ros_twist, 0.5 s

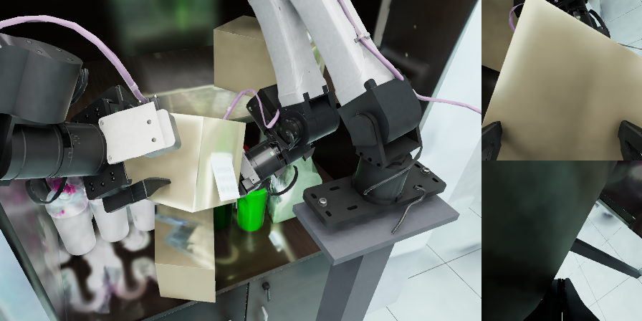R 160 -113 392, -2 93 -37, 62 -28 -73, 0. L 132 -35 526, 39 -78 -49, -77 0 -63, 85. Camera -287 29 830, 72 -33 -61, -40 -92 3

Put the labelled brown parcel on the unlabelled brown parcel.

right_twist: {linear: {x: -0.019, y: -0.004, z: -0.003}, angular: {x: 0.03, y: -0.09, z: 0.09}}
right_gripper: {position: 0.000}
left_twist: {linear: {x: -0.018, y: 0.001, z: 0.002}, angular: {x: -0.01, y: -0.10, z: 0.16}}
left_gripper: {position: 0.084}
